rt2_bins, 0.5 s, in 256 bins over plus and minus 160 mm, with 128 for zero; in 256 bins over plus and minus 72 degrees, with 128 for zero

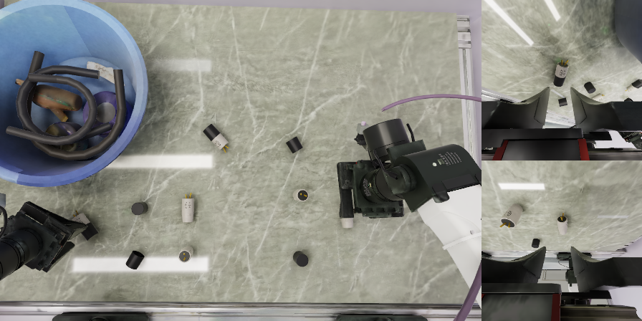R 269 -222 97, -12 0 -99, 3 -100 0, 56. L 210 356 62, 23 -1 -97, 80 -56 20, 48. Camera 307 29 701, 10 -3 -99, 2 -100 3

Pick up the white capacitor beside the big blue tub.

0 128 128 128 128 128 128 88 142 134 107 127 128 130 113
